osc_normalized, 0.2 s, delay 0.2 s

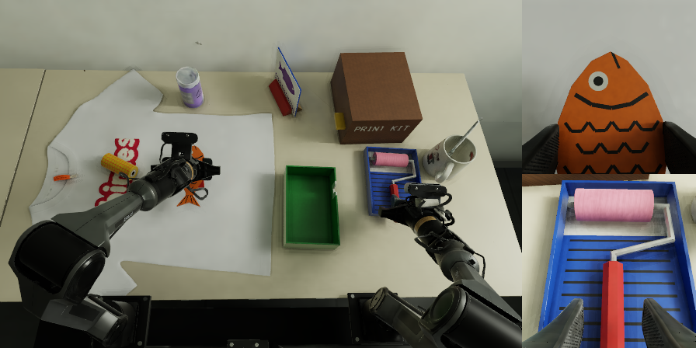R 264 -393 78, 70 -4 -72, -6 -100 0, 43. L 365 152 74, 50 -1 -86, -3 -100 -1, 73. Camera 2 -1 874, 39 -3 -92, -2 -100 3

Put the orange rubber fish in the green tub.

[0.000, 0.000, 0.000, 0.000, 0.000, 0.000, 0.12, -0.042, -0.161, 0.040, 0.004, -0.014, -0.002, -0.15]
